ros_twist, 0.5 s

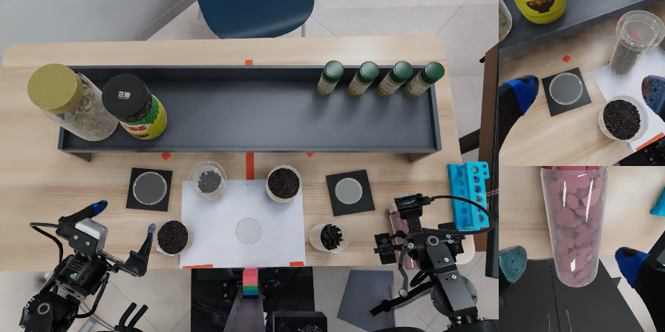R 136 -355 66, 4 -27 -96, 15 -95 28, 83. L 200 223 204, 78 -39 -50, -45 -89 -1, 94. Camera 153 -7 848, 20 0 -98, -3 -100 -1

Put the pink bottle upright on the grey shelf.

right_twist: {linear: {x: 0.000, y: -0.013, z: -0.041}, angular: {x: 0.01, y: 0.00, z: -0.01}}
right_gripper: {position: 0.086}
left_twist: {linear: {x: 0.000, y: 0.000, z: 0.000}, angular: {x: 0.00, y: 0.00, z: 0.00}}
left_gripper: {position: 0.095}
